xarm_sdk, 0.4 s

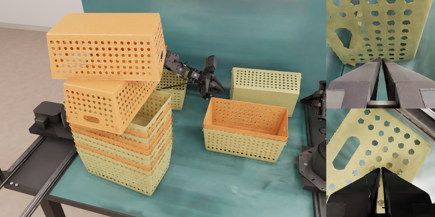R 330 -389 73, 44 76 -47, -76 3 -65, 0. L 315 -59 80, 26 -82 -51, -96 -17 -22, 0. Camera -789 -166 807, 75 26 -60, 30 -95 -4
right.set_servo_cartesian([329.7, -389.4, 72.8, -126.0, 36.4, -53.1])
right.set_gripper_position(0)
left.set_servo_cartesian([314.7, -59.4, 80.3, -156.5, -56.5, -99.8])
left.set_gripper_position(0)

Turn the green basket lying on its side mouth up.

right.set_servo_cartesian([336.6, -391.6, 78.2, -124.4, 34.8, -52.7])
left.set_servo_cartesian([314.7, -59.4, 80.2, -156.4, -56.6, -99.9])
